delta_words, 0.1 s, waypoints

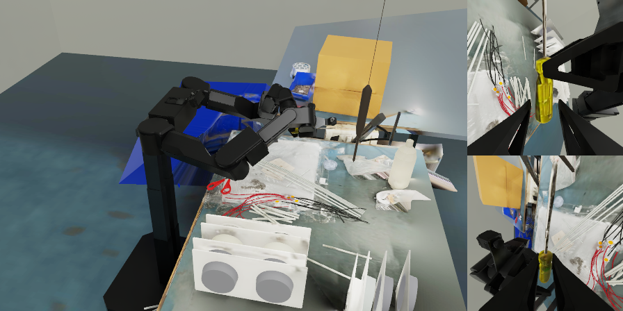R 290 851 1426, 22 69 69, 2 70 -71, 20. L 237 873 1440, 12 43 -89, -33 -83 -45, 43. Base. Camera 1176, 0 56 83, 100 0 0

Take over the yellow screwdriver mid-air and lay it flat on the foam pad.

R right 0 tipaway 1 close 11 L right 1 tipaway 0 close 33 B500500500
